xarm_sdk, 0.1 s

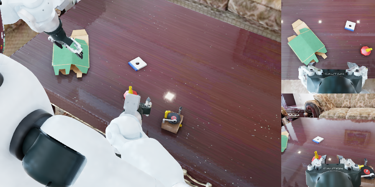R 463 -95 117, 81 28 -51, 29 -95 -5, 35. L 446 217 193, 31 -1 -95, -2 -100 0, 101. Camera -165 -493 1064, 52 34 -78, 54 -84 0
right.set_servo_cartesian([463.5, -95.2, 116.9, -174.0, -59.2, 11.9])
right.set_gripper_position(291)
left.set_servo_cartesian([445.6, 217.4, 193.2, 180.0, -18.1, -0.9])
left.set_gripper_position(850)

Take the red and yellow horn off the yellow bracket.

right.set_servo_cartesian([466.1, -68.0, 92.9, -173.1, -65.9, 14.1])
right.set_gripper_position(284)
left.set_servo_cartesian([445.6, 217.4, 193.2, 179.9, -18.1, -0.9])
